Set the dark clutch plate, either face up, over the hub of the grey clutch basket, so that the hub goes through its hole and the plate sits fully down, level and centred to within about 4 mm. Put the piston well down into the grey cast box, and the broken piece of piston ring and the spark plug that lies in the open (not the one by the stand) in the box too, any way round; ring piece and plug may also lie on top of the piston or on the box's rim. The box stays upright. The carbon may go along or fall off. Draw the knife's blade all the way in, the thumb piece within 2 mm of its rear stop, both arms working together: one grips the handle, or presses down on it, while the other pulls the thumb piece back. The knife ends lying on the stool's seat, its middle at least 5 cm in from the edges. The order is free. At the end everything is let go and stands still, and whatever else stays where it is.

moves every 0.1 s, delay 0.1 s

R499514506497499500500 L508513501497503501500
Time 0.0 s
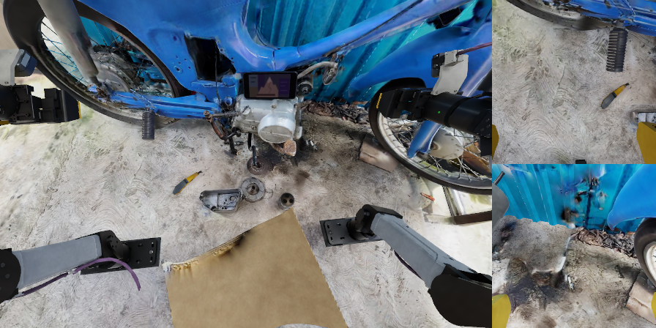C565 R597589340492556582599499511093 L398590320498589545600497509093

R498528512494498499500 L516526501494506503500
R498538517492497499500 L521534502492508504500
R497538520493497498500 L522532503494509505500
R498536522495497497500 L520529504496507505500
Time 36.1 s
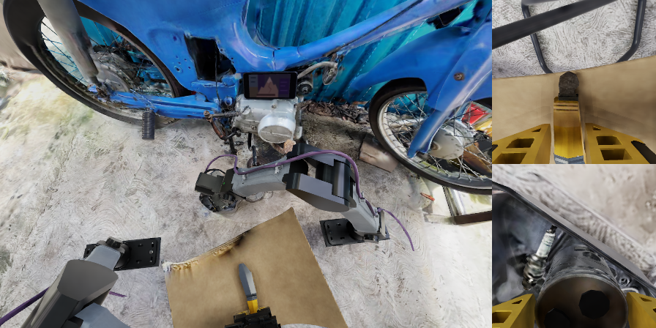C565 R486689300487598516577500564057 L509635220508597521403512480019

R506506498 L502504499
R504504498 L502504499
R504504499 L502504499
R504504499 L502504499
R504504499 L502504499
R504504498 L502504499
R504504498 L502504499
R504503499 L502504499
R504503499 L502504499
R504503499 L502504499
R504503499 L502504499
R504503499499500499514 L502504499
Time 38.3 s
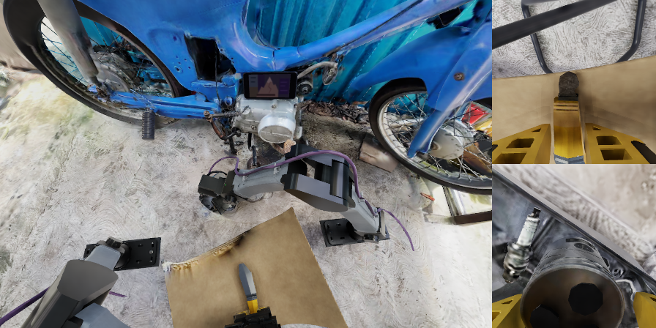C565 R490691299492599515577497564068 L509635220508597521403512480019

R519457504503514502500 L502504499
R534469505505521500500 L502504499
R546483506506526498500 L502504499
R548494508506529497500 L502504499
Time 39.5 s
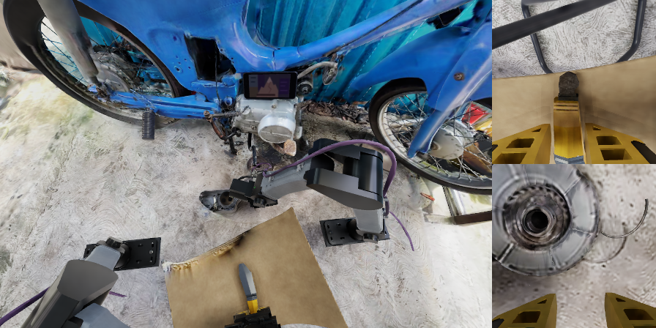C565 R523692301513596524598484510028 L509635220508597521403512480019

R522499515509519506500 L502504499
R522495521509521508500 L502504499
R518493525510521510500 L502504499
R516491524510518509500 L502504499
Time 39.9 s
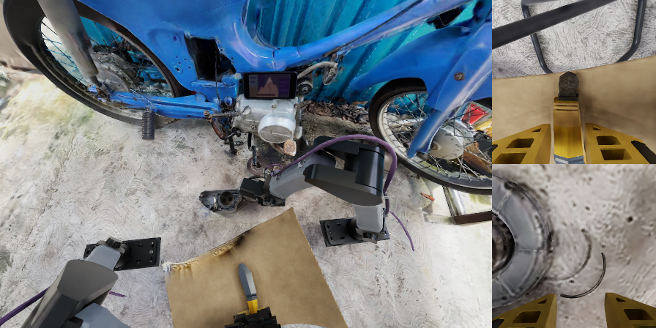C565 R533696304517595525599485492028 L509635220508597521403512480019

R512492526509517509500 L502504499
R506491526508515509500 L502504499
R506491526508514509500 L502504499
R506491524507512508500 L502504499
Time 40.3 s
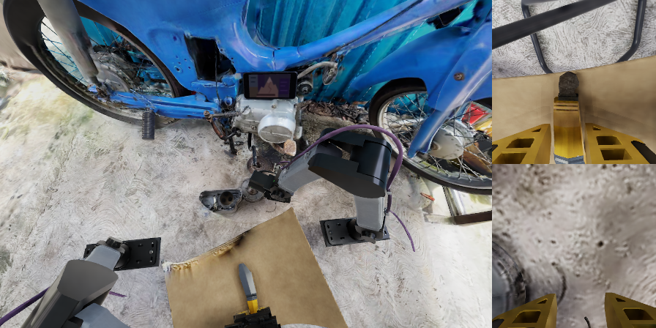C565 R539697310516595526596490476028 L509635220508597521403512480019

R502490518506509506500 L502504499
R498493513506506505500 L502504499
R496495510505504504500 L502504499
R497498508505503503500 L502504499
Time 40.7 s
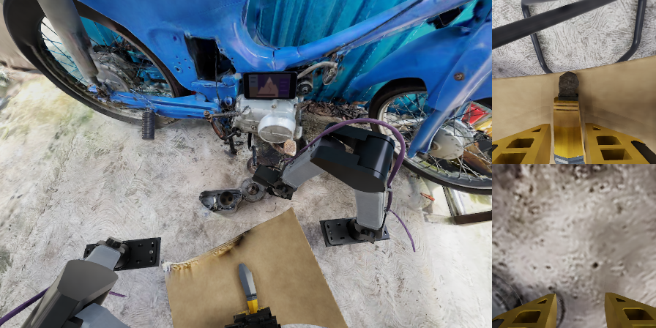C565 R540697313514595527595495469028 L509635220508597521403512480019

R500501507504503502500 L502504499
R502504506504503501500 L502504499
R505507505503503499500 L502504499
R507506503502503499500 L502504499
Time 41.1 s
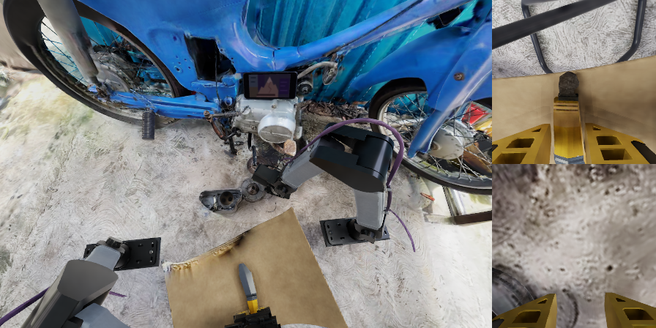C565 R538698314511595529595498469028 L509635220508597521403512480019

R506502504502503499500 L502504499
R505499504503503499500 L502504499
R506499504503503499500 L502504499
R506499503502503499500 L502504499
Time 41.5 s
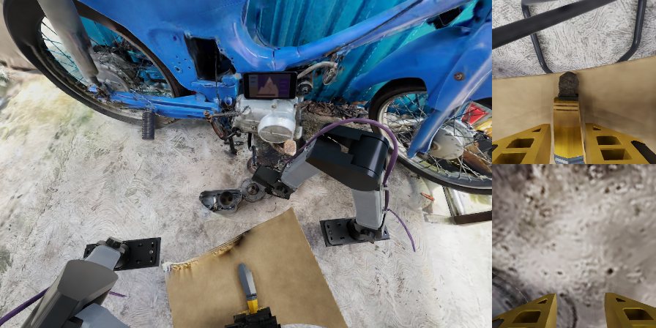C565 R539699314511595529595498469028 L509635220508597521403512480019

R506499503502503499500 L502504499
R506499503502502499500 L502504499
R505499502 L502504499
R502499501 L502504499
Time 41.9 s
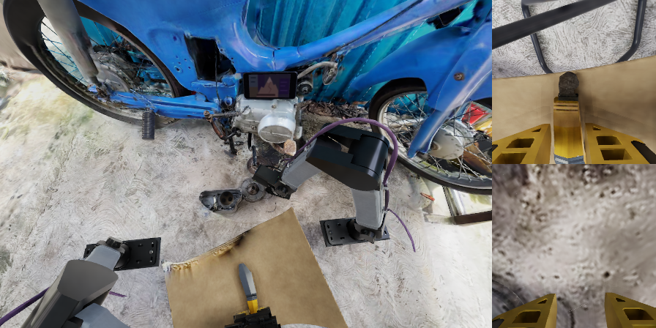C565 R540699315512595530594498467028 L509635220508597521403512480019

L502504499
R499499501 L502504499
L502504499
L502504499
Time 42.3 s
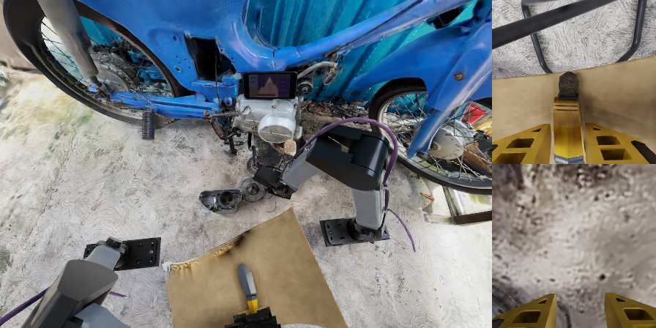C565 R540699315513594530594498466028 L509635220508597521403512480019

R498494491494498502500 L502504499
R498489482488495504500 L502504499
R497489470487489504500 L502504499
R495489463488485503500 L502504499
R495493468490485502500 L502504499
R494496468491485501500 L502504499
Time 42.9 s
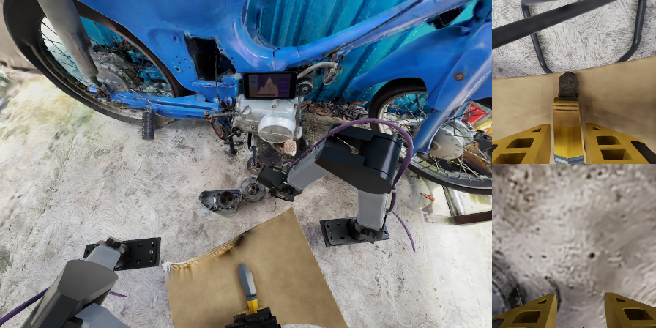C565 R541697309509597524596498472028 L509635220508597521403512480019

R494496473492486501500 L502504499
R493495474493486502500 L502504499
R492495476494487502500 L502504499
R492495481494489503500 L502504499
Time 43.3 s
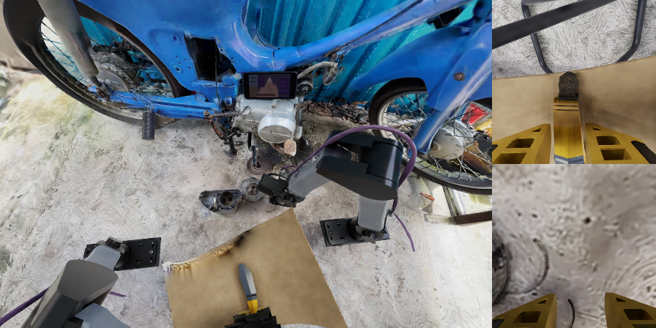C565 R541698303508598521598496482028 L509635220508597521403512480019

R491497485495491503500 L502504499
R491499488496493503500 L502504499
R491501488496493504500 L502504499
R491504487496493504500 L502504499
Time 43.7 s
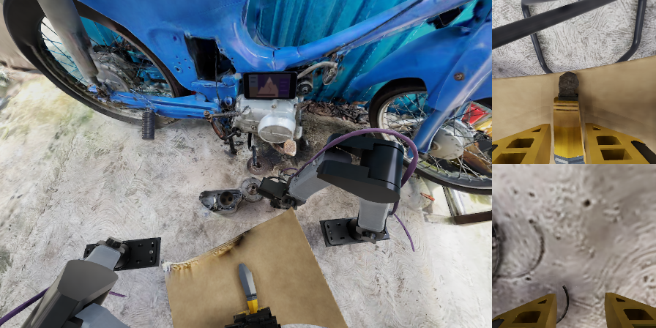C565 R541698300507598519599496486028 L509635220508597521403512480019

R492505488496493503500 L502504499
R493504489496494502500 L502504499
R495504490496494501500 L502504499
R497504490495495500500 L502504499
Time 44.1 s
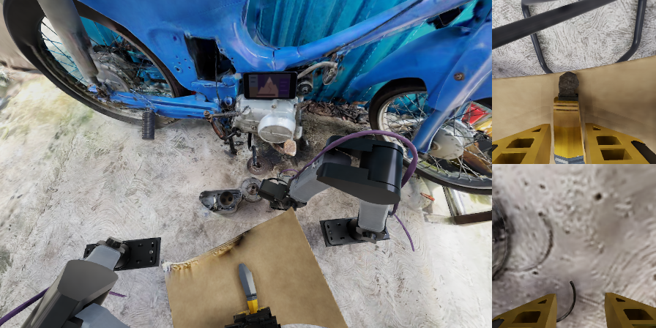C565 R540698299504598520599498488028 L509635220508597521403512480019

R497504490495495500500 L502504499
R497504490495495500500 L502504499
R497504490496495500500 L502504499
R497503492497496500500 L502504499
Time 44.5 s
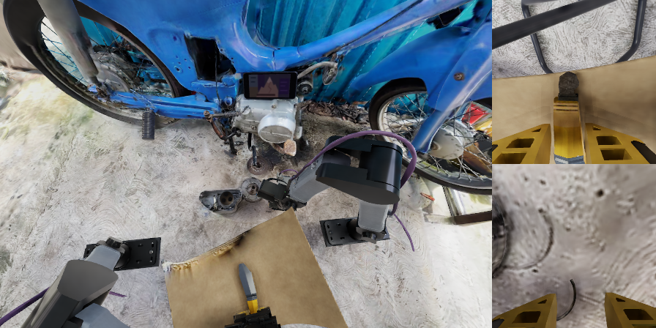C565 R540699298504598518599498490028 L509635220508597521403512480019

R497501495498497501500 L502504499
R498500498 L502504499
L502504499
L502504499
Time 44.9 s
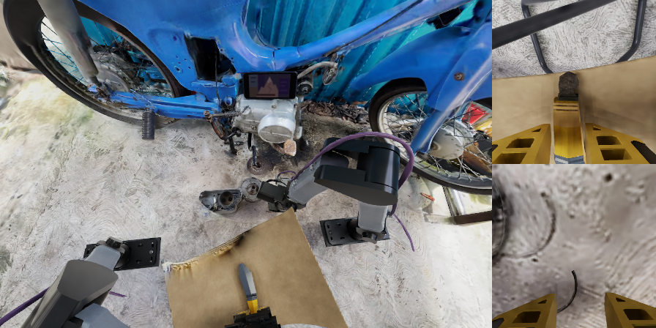C565 R539699296503599516600498493028 L509635220508597521403512480019

L502504499
L502504499
L502504499
R500503500 L502504499
R499507499 L502504499
R499509498 L502504499
R498509497 L502504499
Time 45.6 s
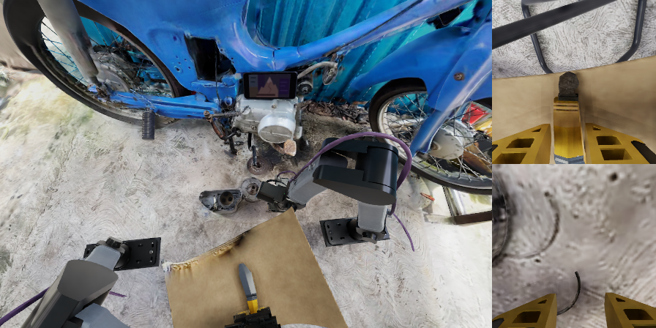C565 R539700296503599516600498494028 L509635220508597522403512480019

R496508499 L502504499
R495508501 L502504499
R495509502 L502504499
R494506503 L502504499
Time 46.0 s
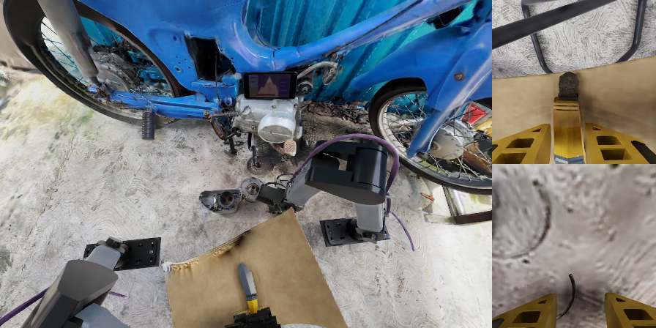C565 R540703295504599515600497495028 L509635220508597522403512480019

R493503503 L502504499
R493503503 L502504499
R493503503 L502504499
R493503503 L502504499
R493503503 L502504499
R493503503 L502504499
R493503503 L502504499
R493503503 L502504499
R493503503 L502504499
R493503503 L502504499
R493503503 L502504499
R493503503 L502504499
R493502503501502501495 L502504499
R493501503501502501495 L502504499
R494501503501502501495 L502504499
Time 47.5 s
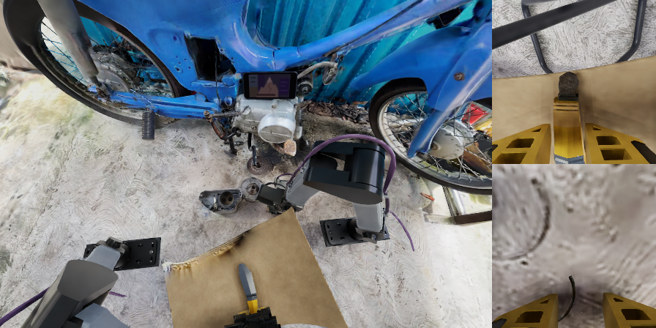C565 R539703295504599516600497495025 L509635220508597522403512480019

R495501502501502501495 L502504499
R496501502501502501495 L502504499
R496501502500502500495 L502504499
R497501502500502500495 L502504499
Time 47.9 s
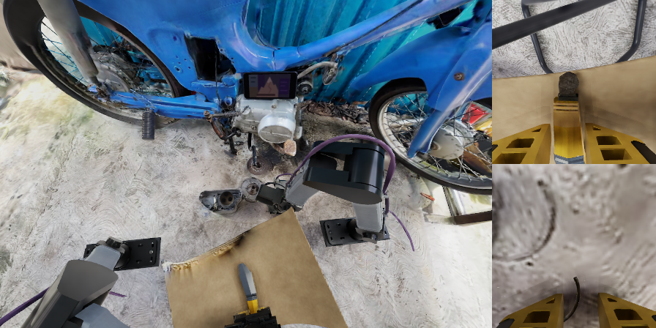C565 R539703296503599516600498495018 L509635220508597522403512480019

R498501502500502500495 L502504499
R500501501500502500495 L502504499
R502501500500502499495 L502504499
R502501500500501499495 L502504499
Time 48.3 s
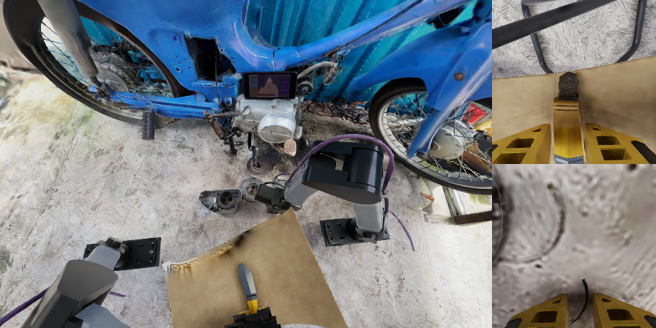C565 R537703296502599516600499494011 L509635220508597522403512480019

R503501500500501499495 L502504499
R503501500500500499495 L502504499
R503499499 L502504499
R503499499 L502504499
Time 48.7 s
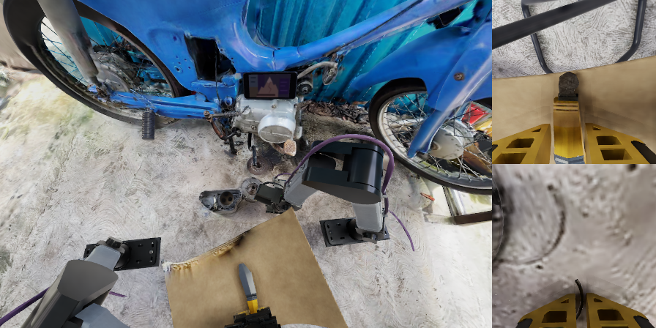C565 R537703296502599516600499493003 L509635220508597522403512480019

R503499499 L502504499
R503499499 L502504499
R503494501500500499509 L502504499
R504490502 L502504499
R505481505 L502504499
R506471508 L502504499
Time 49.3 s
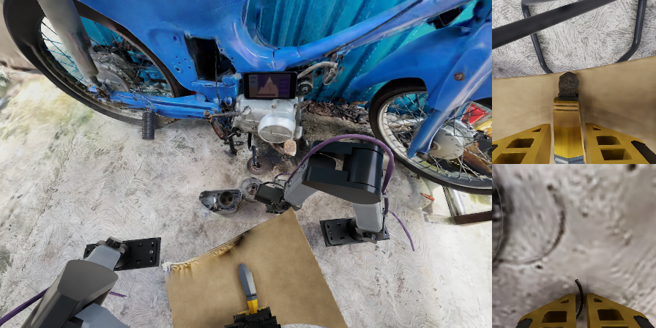C565 R538703296503599516600498493003 L509635220508597522403512480019

R504473508 L502504499
R504481506 L502504499
R506491501500497498500 L502504499
R506494500500497498500 L502504499
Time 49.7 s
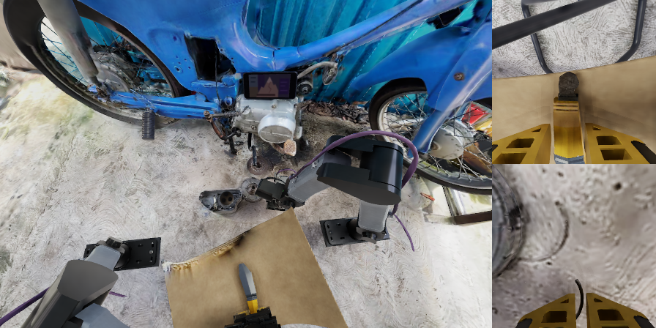C565 R537698298502599516600499491003 L509635220508597522403512480019

R503494501 L502504499
R499494502 L502504499
R498497502 L502504499
R499499502 L502504499
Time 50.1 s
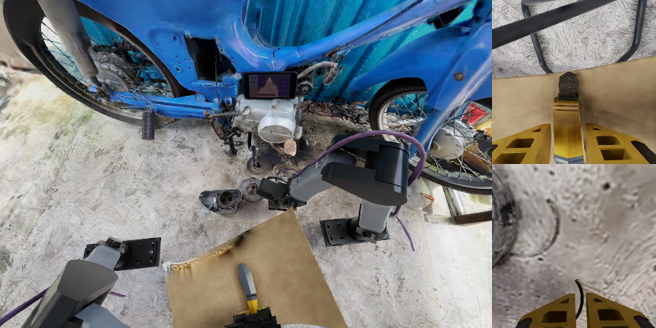C565 R539696298503599516600498493003 L509635220508597522403512480019

L502504499
L502504499
L502504499
L502504499
L502504499
R485497503500501500500 L502504499
R470493505499502499500 L502504499
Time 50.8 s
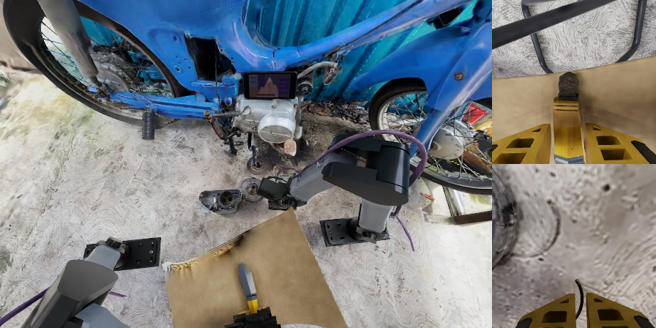C565 R539696298504599516600497494003 L509635220508597522403512480019

R457490507499503498500 L502504499
R456489501499503498500 L502504499
R467493490498503494500 L502504499
R475494483497503492500 L502504499
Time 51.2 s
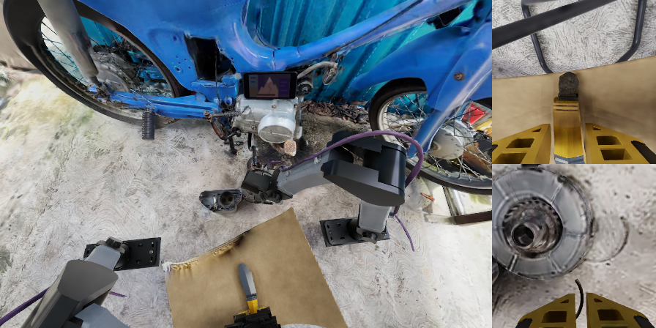C565 R523690302498598518600503493003 L509635220508597522403512480019

R486499486497503492500 L502504499
R479488491498504494500 L502504499
R472478494498504494500 L502504499
R462477497499504495500 L502504499
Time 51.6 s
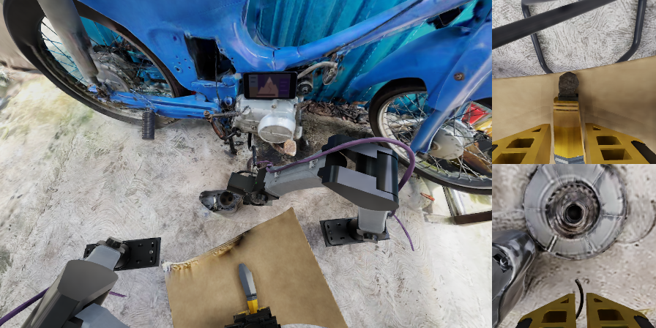C565 R513685300500599516600501493003 L509635220508597522403512480019

R462482498499503496500 L502504499
R474493497499503493500 L502504499
R482508498498503491500 L502504499
R484515498498502492500 L502504499
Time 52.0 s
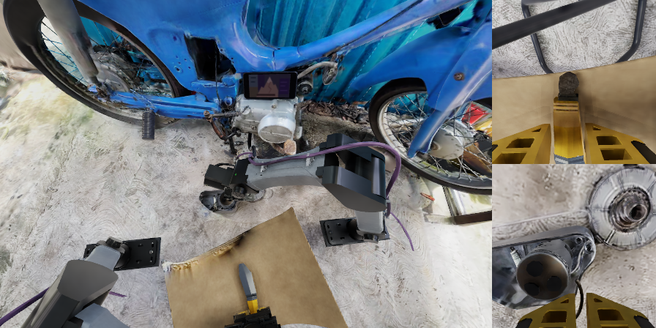C565 R497675302497598517600504492003 L509635220508597522403512480019

R486519498499502493500 L502504499
R488519498499502494500 L502504499
R488517497499502495500 L502504499
R491515497499502496500 L502504499
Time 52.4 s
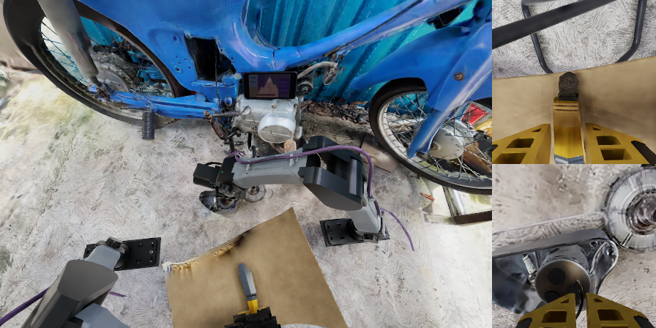C565 R492677303501599516600501491003 L509635220508597522403512480019

R496516495499502497500 L502504499
R500519494499501497500 L502504499
R500521494499501497500 L502504499
R500524494499501497500 L502504499
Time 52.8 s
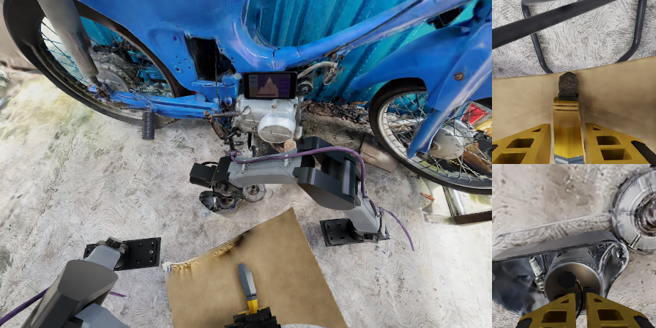C565 R490678304501599516600500491003 L509635220508597522403512480019

R499525495500501497500 L502504499
R498523495 L502504499
R496519495 L502504499
R495516495 L502504499
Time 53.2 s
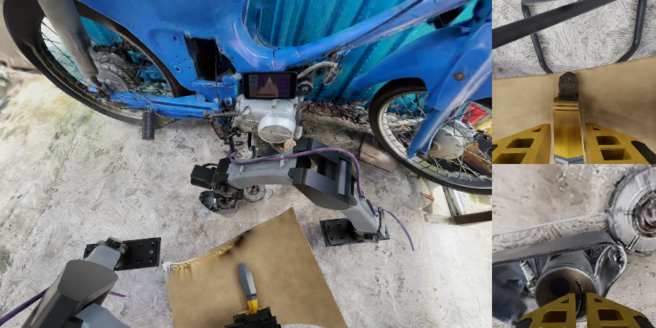C565 R491681303504599516600498491003 L509635220508597522403512480019

R495515495 L502504499
R495515496 L502504499
R495515496 L502504499
R496512497 L502504499
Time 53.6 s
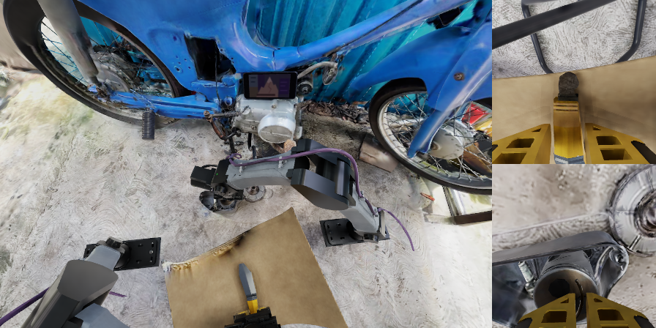C565 R491683303504599516600497491003 L509635220508597522403512480019

R495505498 L502504499
R494499501 L502504499
R497500501 L502504499
L502504499
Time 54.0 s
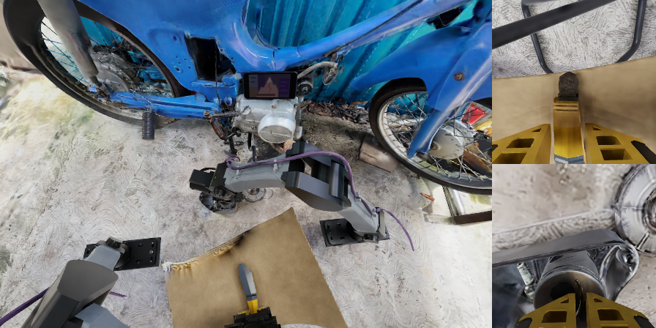C565 R490685302504599516599498490003 L509635220508597522403512480019

L502504499
L502504499
L502504499
R501501500499500500514 L502504499
R501501500499500500513 L502504499
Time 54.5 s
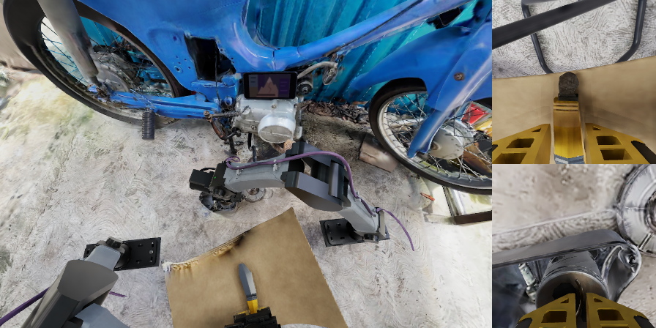C565 R489685302504599516599498490006 L509635220508597522403512480019

R501501500499500500507 L502504499
L502504499
L502504499
L502504499
R501485499 L502504499
R501471498 L502504499
R501471498 L502504499
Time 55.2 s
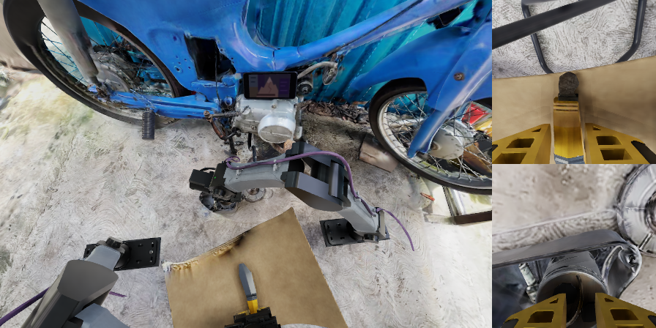C565 R490685302504599516599498490015 L509635220508597522403512480019

R500472499 L502504499
R499474499 L502504499
R498475500 L502504499
R496477500 L502504499
